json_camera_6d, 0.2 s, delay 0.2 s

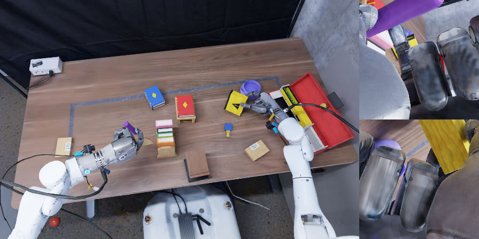R 290 -80 1106, -78 5 62, -47 60 -64, 28, tips -52 -146 239, -49 -184 239, -25 -147 137, -3 -149 134, 15 -155 126. L -170 42 878, 3 -73 69, 94 -22 -28, 14, tips -67 156 224, -70 181 226, -35 153 129, -16 156 127, 5 164 120. Camera 1038, 0 -44 -90
{"right": {"position": [0.290, -0.080, 1.106], "rotation": [0.406, 0.795, 0.451, -0.471, 0.604, -0.642], "gripper": 0.028, "thumb": [-0.052, -0.146, 0.239], "index": [-0.049, -0.184, 0.239], "middle": [-0.025, -0.147, 0.137], "ring": [-0.003, -0.149, 0.134], "little": [0.015, -0.155, 0.126]}, "left": {"position": [-0.170, 0.042, 0.878], "rotation": [-0.349, -0.652, -0.673, 0.936, -0.218, -0.275], "gripper": 0.014, "thumb": [-0.067, 0.156, 0.224], "index": [-0.070, 0.181, 0.226], "middle": [-0.035, 0.153, 0.129], "ring": [-0.016, 0.156, 0.127], "little": [0.005, 0.164, 0.120]}}

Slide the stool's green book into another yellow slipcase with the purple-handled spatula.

{"right": {"position": [0.284, -0.073, 1.109], "rotation": [0.667, 0.622, 0.410, -0.325, 0.738, -0.591], "gripper": 0.000, "thumb": [-0.052, -0.146, 0.239], "index": [-0.049, -0.184, 0.239], "middle": [-0.025, -0.147, 0.137], "ring": [-0.003, -0.149, 0.134], "little": [0.015, -0.155, 0.126]}, "left": {"position": [-0.171, 0.042, 0.879], "rotation": [-0.350, -0.653, -0.672, 0.936, -0.218, -0.276], "gripper": 0.000, "thumb": [-0.067, 0.156, 0.224], "index": [-0.069, 0.180, 0.226], "middle": [-0.035, 0.153, 0.129], "ring": [-0.016, 0.156, 0.127], "little": [0.005, 0.164, 0.120]}}
